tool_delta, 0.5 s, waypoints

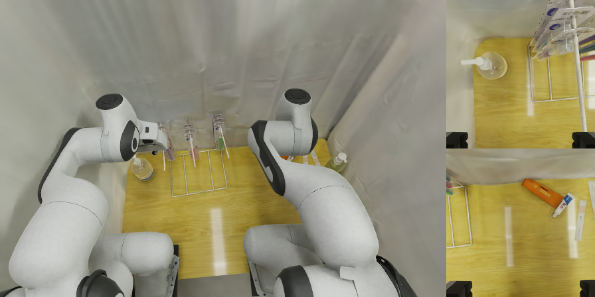R 195 796 436, 0 100 0, 100 0 6, 78. L -296 787 408, 1 100 -2, 100 0 7, 78. Camera 1126, 0 88 48, 100 1 0

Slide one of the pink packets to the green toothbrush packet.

R498574484499498498500 L529556488500501494500
